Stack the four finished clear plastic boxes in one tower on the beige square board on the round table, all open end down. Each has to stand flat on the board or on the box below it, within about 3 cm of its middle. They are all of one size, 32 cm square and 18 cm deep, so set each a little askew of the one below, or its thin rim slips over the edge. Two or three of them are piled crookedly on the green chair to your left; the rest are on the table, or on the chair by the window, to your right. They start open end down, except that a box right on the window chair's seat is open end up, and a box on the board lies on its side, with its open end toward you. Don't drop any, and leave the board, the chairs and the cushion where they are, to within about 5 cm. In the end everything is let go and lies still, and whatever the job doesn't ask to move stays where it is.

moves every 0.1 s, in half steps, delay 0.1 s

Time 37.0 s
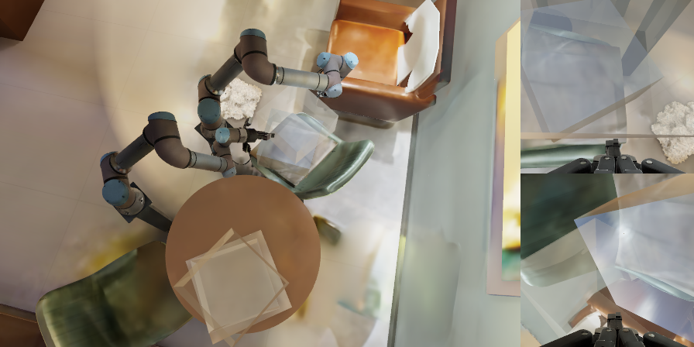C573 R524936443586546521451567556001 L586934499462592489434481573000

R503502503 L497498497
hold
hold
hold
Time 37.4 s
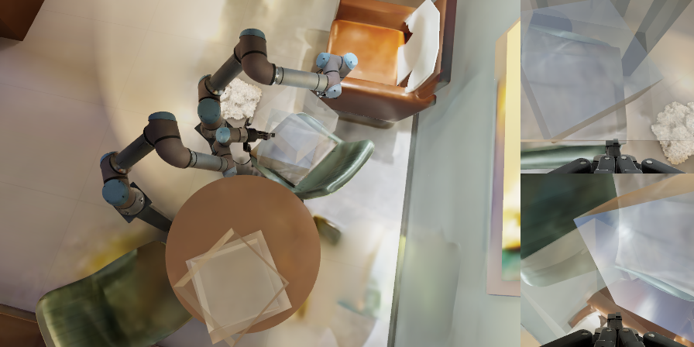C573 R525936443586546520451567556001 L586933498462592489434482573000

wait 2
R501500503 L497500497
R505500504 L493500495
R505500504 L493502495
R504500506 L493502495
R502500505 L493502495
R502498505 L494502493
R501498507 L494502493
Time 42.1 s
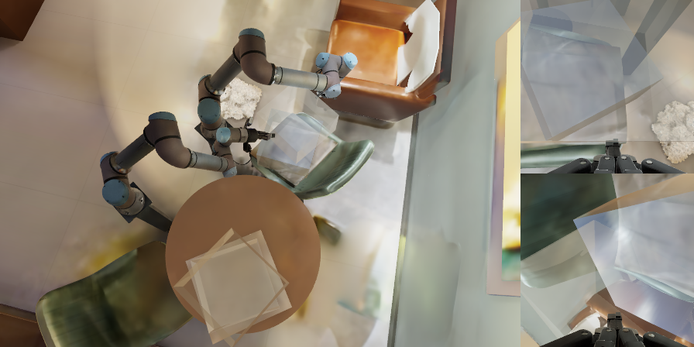C573 R525935442586547520451566556001 L585931497463592489434482572000

R484420461 L477434453496498505500
R484418456499496497500 L474432449496498505500
R486436466 L479448458
R491454476 L483464469
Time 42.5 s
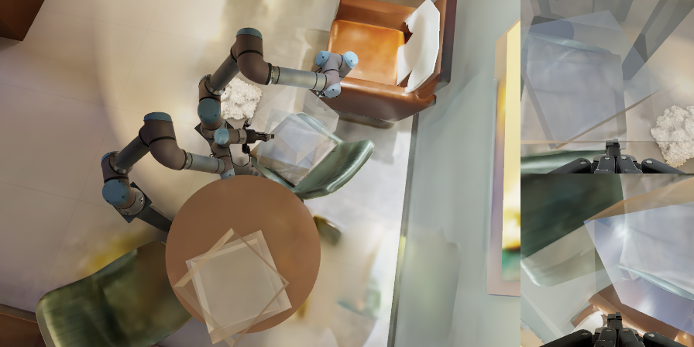C573 R523928438586547521450566556001 L584925493462592488433481572000

R494470489 L489480480
R497480497 L492490488
R499484502 L493496491
R499488502 L494498493
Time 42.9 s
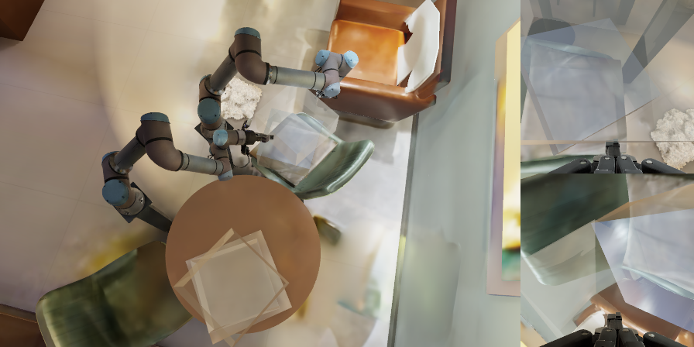C573 R522925435586546521450567555001 L583921491462592488433482572000

R500488504 L494500493
R500490504 L494500493
R500490504 L496500494
R500490504 L496500494
R500490504 L496502494
R500490504 L496502494
R500490504 L496502494
R500490504 L496502494
R500490504 L496502494
R495468487 L489482480
R489448471 L481462463497498503500
R479412438499494497500 L467428436494494504500
R469382410496494498500 L456398411494492504500
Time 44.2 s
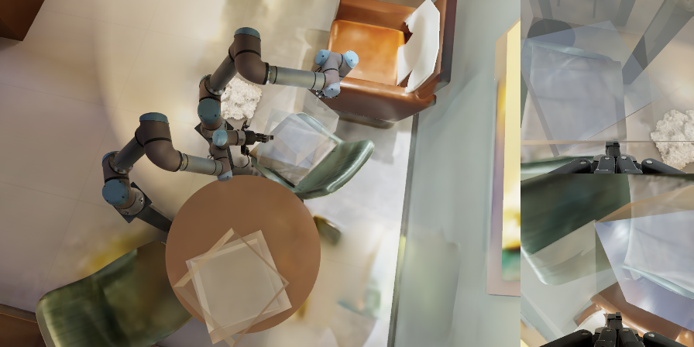C573 R522923433586546521450567555001 L582919490461591487433482572000

R463360384494492499500 L446378387491492505500
R458346366493492501500 L437368373489490506500
R454338354493490501500 L433364362488490508500
R452334349493490501500 L430362354486490507500
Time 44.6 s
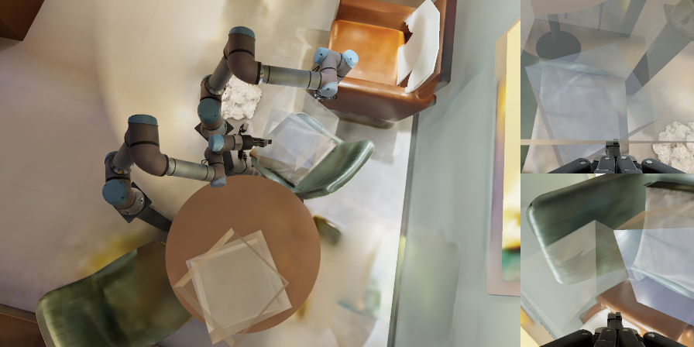C573 R518908420585547522449568553001 L577906478461591483431483570000

R449332345494488499500 L429362352486490507500
R449330345494486499500 L428362349487490505500
R449328347494486499500 L429362347489492506500
R446328348494484499500 L431362348489492506500
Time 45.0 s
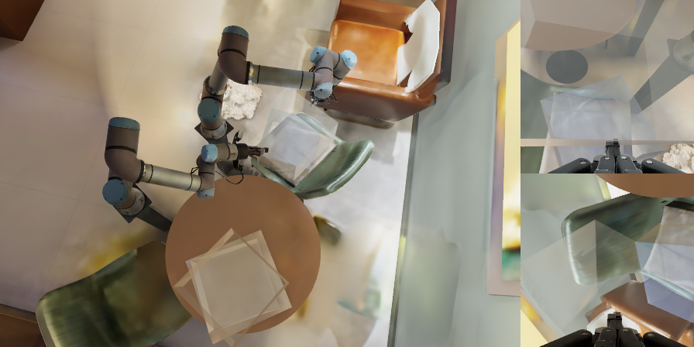C573 R513888401584549524446569548001 L569889461460589477428485568000

R445326350494484498500 L430364345489494506500
R444326352494482498500 L430364345486494507500
R444324352494482498500 L428366344486494507500
R444322352495482496500 L428368344484496506500
